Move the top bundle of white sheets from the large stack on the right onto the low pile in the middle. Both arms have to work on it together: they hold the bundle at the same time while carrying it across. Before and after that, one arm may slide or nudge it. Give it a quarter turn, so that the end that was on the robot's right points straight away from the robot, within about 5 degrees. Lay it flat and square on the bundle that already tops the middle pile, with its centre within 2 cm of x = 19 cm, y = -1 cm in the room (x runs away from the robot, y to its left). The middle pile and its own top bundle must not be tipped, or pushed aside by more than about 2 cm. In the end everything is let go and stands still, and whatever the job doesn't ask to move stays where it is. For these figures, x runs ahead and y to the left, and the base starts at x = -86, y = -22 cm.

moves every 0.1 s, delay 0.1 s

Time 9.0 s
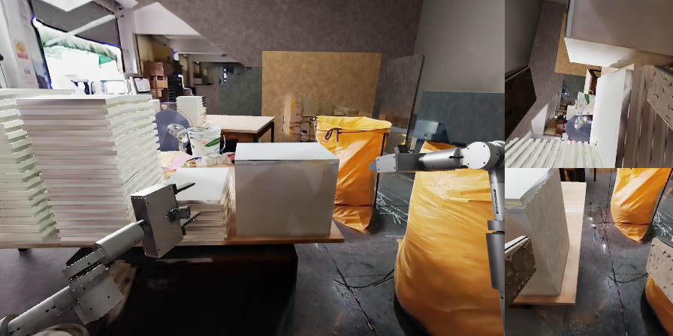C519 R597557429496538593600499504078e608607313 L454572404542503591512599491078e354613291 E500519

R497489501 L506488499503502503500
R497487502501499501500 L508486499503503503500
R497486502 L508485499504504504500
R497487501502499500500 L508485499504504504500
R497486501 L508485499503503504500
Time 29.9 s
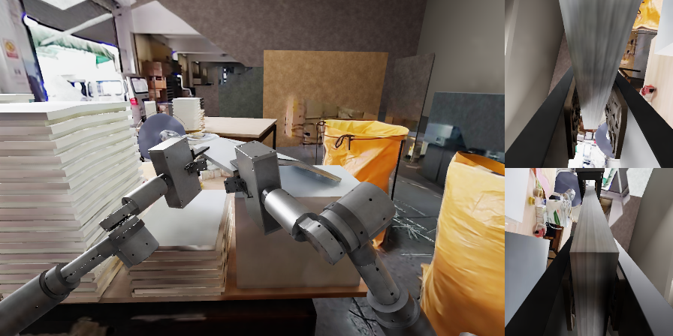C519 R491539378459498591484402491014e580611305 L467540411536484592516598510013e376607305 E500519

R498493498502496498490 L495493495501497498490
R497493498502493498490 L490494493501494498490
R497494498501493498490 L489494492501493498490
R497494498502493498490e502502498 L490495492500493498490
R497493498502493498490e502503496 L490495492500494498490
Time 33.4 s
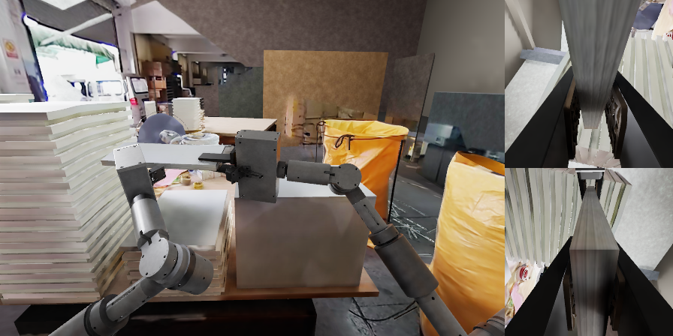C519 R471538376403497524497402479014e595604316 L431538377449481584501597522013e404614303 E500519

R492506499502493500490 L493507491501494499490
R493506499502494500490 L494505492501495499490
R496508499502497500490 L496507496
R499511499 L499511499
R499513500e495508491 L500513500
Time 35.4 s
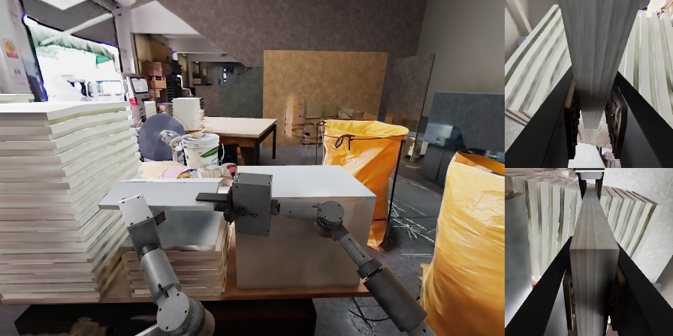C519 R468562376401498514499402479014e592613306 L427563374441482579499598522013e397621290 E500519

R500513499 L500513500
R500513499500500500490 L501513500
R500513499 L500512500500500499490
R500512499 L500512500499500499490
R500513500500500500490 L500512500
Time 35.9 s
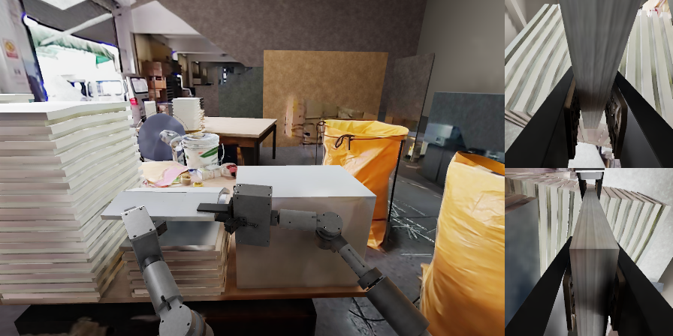C519 R468570376401498514499402482014e594614304 L427570374441483579499598520013e395622287 E500519

R500513499 L500512499499500499490
R499513498499500500490e506502498 L500513499498500499490
R499513499498500500490e507501499 L500513499498501499490
R500513499499499499490 L500512499498501499490
R500512498499500500490 L500513500498500499490
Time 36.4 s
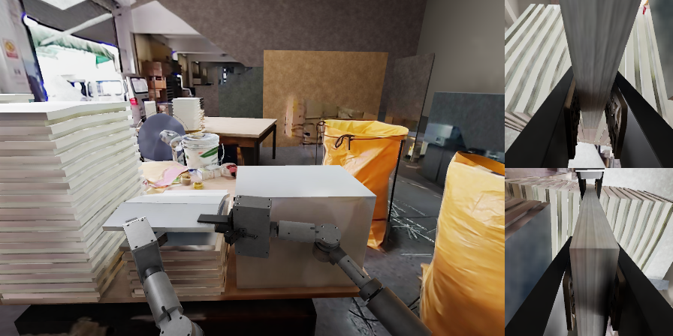C519 R468577376401498514500401486014e596616301 L427577374441487580499599515013e394624284 E500519

R500512498498500500490 L500512500498500499490e503504490
R500512499 L500511499498500499490e502504490
R500512499499500500490 L501512499498500499490
R500512498498500500490 L500512499498500499490
R500511498498500500490 L500511499498500499490
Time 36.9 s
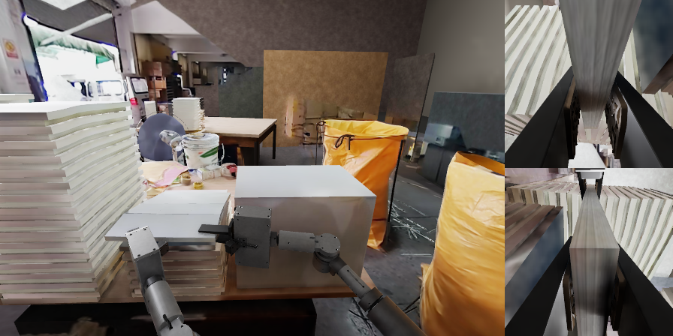C519 R468584376401499515499400491014e596618298 L427584373441492580499600510013e395625280 E500519

R500510499 L500510499498500499490
R500509499499499500490 L500509499
R499508499 L500508500499500499490
R499507499499500500490 L500507500
R500506499e505500500 L500506499499500500490
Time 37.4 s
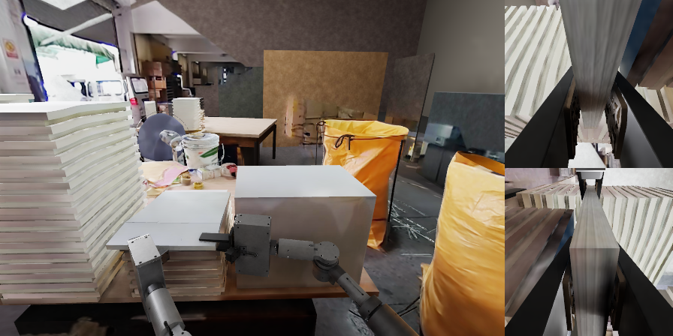C519 R468590375401500514499400495014e596619296 L427590373441495581499600505013e395626277 E500519

R500506499499500500490e505500501 L500505500
R500505498 L500504500499500499490
R500503499 L500503500
R500503499 L500503500
R500503499500500500490 L500503500500501500490
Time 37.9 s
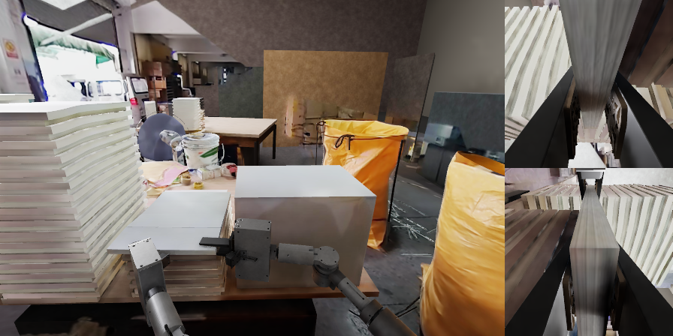C519 R468593375401500515500400497014e597620296 L427593373441497581499600503013e395626276 E500519

R500503499 L500503500
R500504500499500500490 L500504500499500499490
R499504500 L500504500
R500503499 L500503500
R500504499500499500490 L500503500
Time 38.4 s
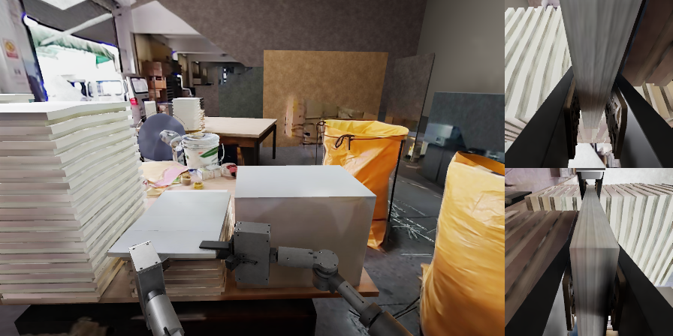C519 R468595375401500515499400499014e596620295 L427595373441499581500600501013e395627275 E500519

R500504499499499500490 L500504500499500500490
R500504499 L500503500
R500504500 L500503500
R500503499499500500490 L500503500
R499501499
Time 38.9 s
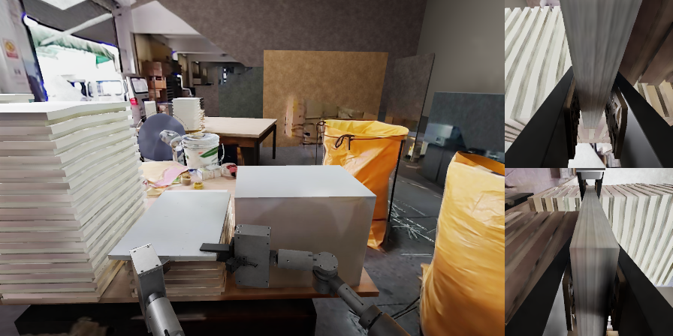C519 R468597375401500514500400500014e596621294 L427597372441500581500600500014e394627274 E500519

hold
hold
hold
R500500499500500500522 L500500500499500500522
R500500500500500500522 L500500500499500500522
R500500500500500500511 L500499500500500499510
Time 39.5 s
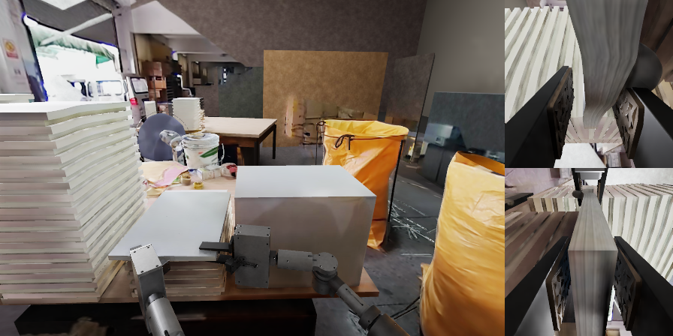C519 R468597375401500514500400500030e596621294 L427597372441500581499600500029e394627274 E500519

hold
hold
hold
R506500499 L503500495500502500500
R512500498 L506500490500505500500
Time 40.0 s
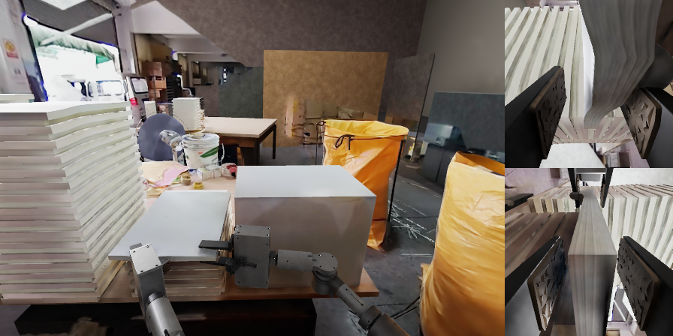C519 R468597374401500514500400500036e597621294 L428597372442500581500600500035e394627274 E500519

R514500498 L506501489500506500500
R514500499 L506500488500506500500
R514500499 L507500488500506500500
R514500498 L507501488500506500500
R514500498 L506500488500506500500
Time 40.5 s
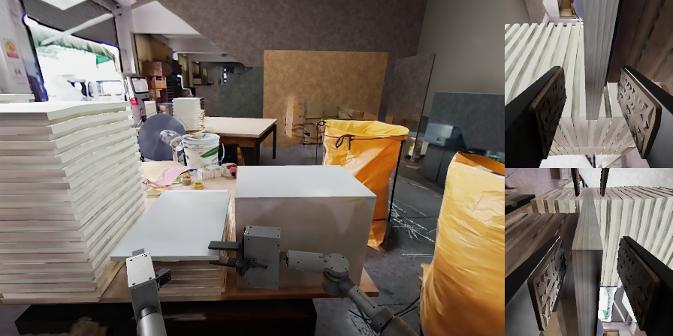C519 R474597373401500514500400500036e601622292 L431596367451500587501600500035e390628269 E500519

R514500499 L506500488500506500500
R514500499 L506501489500505500500
R514500498 L506501489499505500500
R514500498 L505498494499503500500
R514500499 L505496500
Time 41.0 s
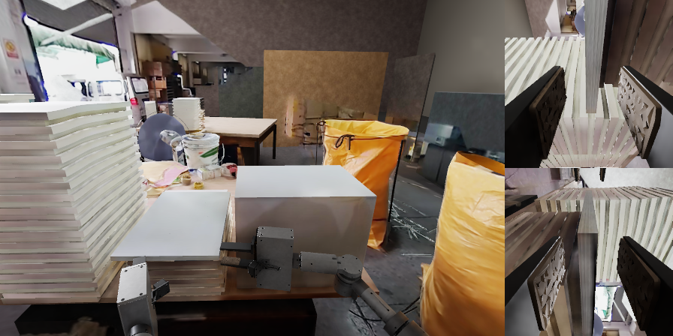C519 R482597372401500514500400500036e606623290 L435597360461500592501600500035e385627265 E500519

R515500499 L506495501
R514500498 L506494501
R514500498 L506494502
R508500499 L508493503
R502500500e495501497 L510492503
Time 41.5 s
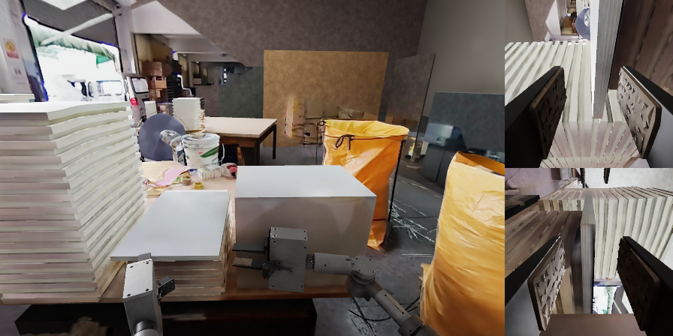C519 R489596371401500514500400500036e610624287 L439594361462500592501600500035e388628266 E500519

Re494501498 L510492502
L506495507
L504498512
L502499510
L501499510
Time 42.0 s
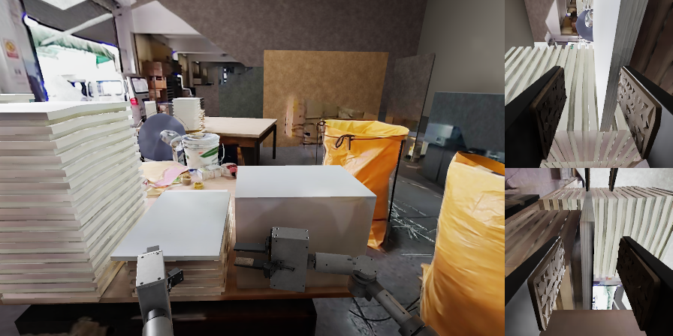C519 R489596371401500514500400500036e610624287 L442592364461500592500600500035e392628270 E500519

L500499513
L500499514
L500499508
L500499508
L500500512
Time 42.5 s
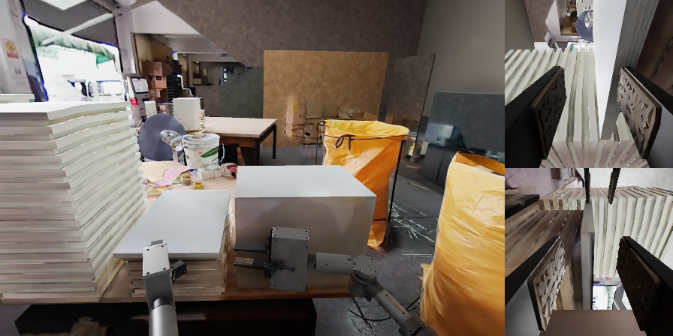C519 R489596371401500514500400500036e610624287 L442592370461501592500600500035e393627273 E500519

L499499514
L500499508
L500499508
L500499512
L500499514
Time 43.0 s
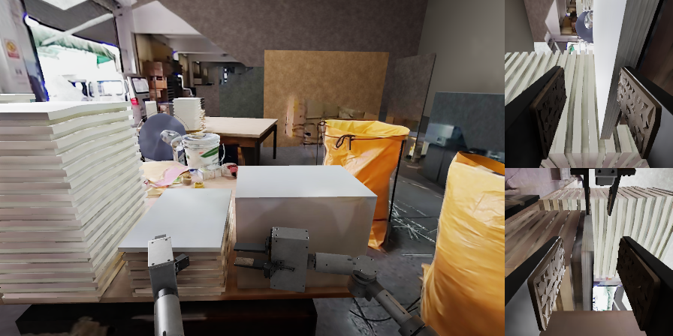C519 R489596371401500514500400500036e610624287 L442592375461501592500600500035e394626275 E500519

L500499509
L500499506
L500500508
L500500504
L500499500
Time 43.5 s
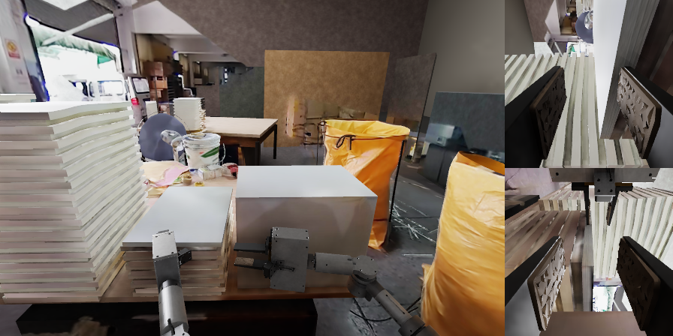C519 R489596371401500514500400500036e610624286 L443592380461501592500600500035e394626278 E500519

R500496496e496501497 L500496495500502500500
R500492493e498501496 L500492491500503500500
R500490492 L500491490500503500500
R500490492 L500490490500503500500
R500491492 L500490490500502500500
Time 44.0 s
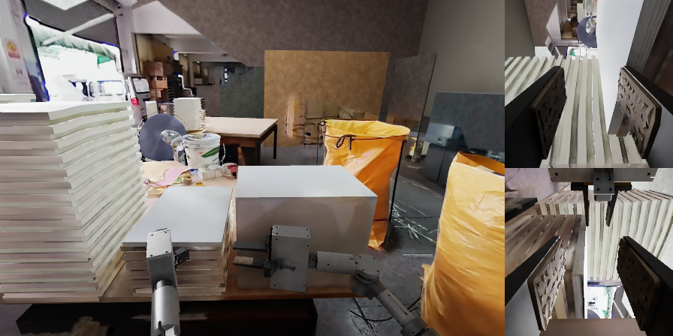C519 R489593368401500513500400500036e609625285 L443588377465500594501600500035e392626277 E500519

R500491492 L500491490500503500500
R501494495 L500494493
R501494495 L499494493500501500500
R500491492 L499491491500502500500
R500490491 L500491490500503500500
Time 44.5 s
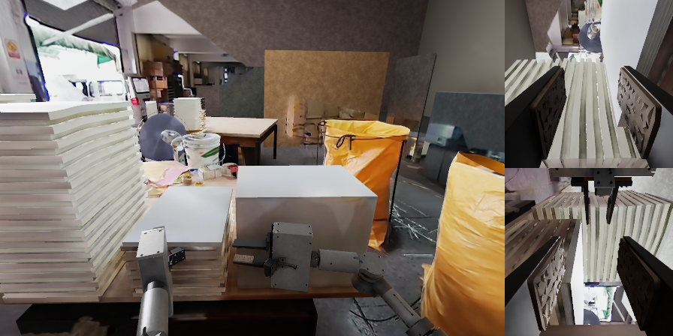C519 R489589364401500514500400500036e611625284 L443584372469500595501600500035e390626275 E500519

R500491492 L500491490500503500500
R500491492 L500491490500503500500
R500491492 L500491490500503500500
R500494495 L499494494
R500498498 L499498498
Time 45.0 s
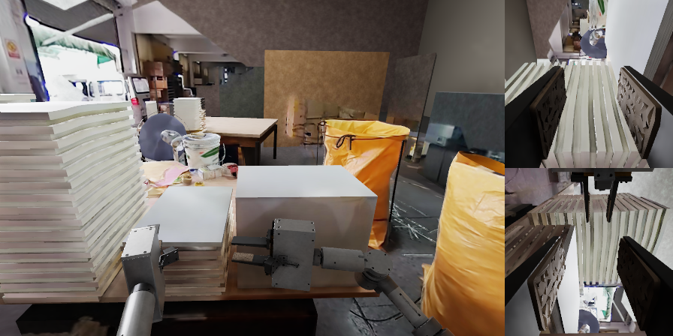C519 R489584360401500514500400500036e612625284 L443579367474500597501600500035e388626274 E500519

hold
hold
hold
hold
hold
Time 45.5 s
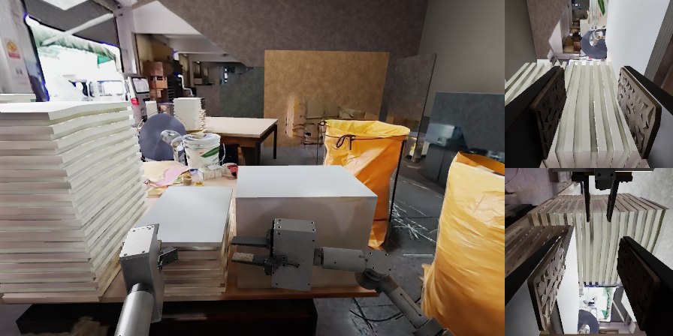C519 R489584360401500514500400500036e612625284 L443579367474500597501600500035e388626274 E500519

hold
hold
hold
hold
hold
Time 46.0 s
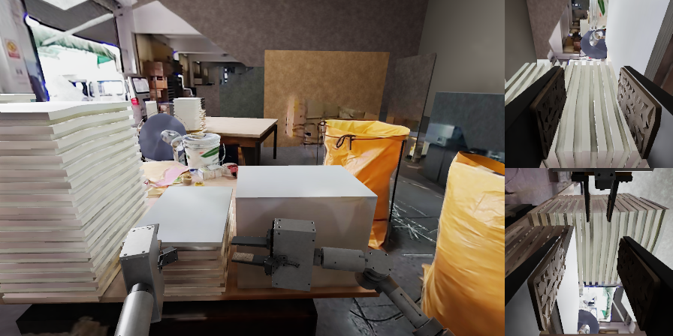C519 R489584360401500514500400500036e612625284 L443579367474500597501600500035e388626274 E500519

hold
hold
hold
hold
hold
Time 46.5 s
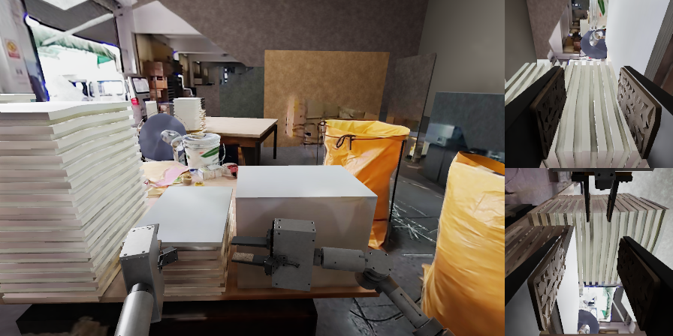C519 R489584360401500514500400500036e612625284 L443579367474500597501600500035e388626274 E500519

done
